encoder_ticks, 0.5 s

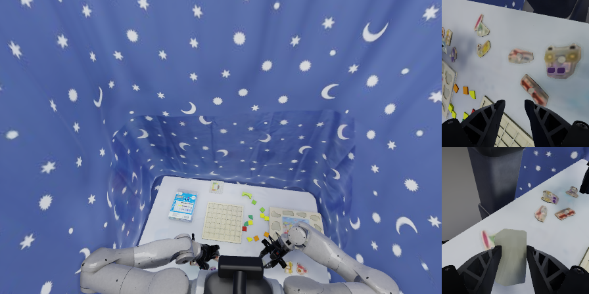R joints -57 -12 27 -118 15 -20 67, 176 -152 89, -40 58 -71, 74 66 12, 31. L joints 22 -11 20 -142 34 -4 -37, 201 76 87, 10 -52 -85, -29 80 -52, 26. Camera -58 62 1242, 64 2 -77, 5 -100 2
1399,1910,2350,704,2220,1823,2815,31,2294,1927,2271,433,2439,2008,1622,26

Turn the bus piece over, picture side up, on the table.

1369,1738,2382,934,2529,1787,2830,24,2337,1979,2294,635,2554,1775,2161,26
